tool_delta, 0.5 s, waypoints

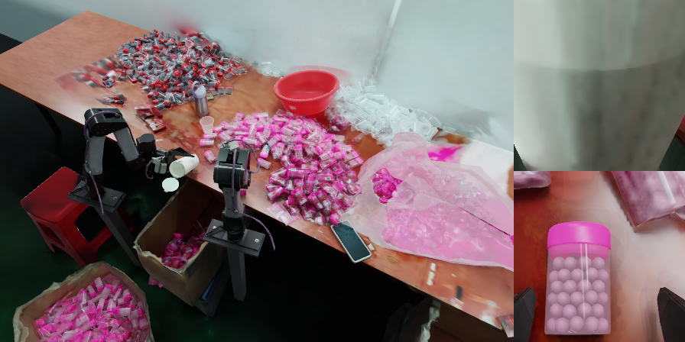R -122 1126 938, -42 41 81, 89 0 46, 67. L -292 1089 923, 96 9 -28, -23 80 -56, 63. Camera 1155, 0 78 63, 100 0 0

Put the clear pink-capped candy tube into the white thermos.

R488492497502498501501 L500500500500500500459
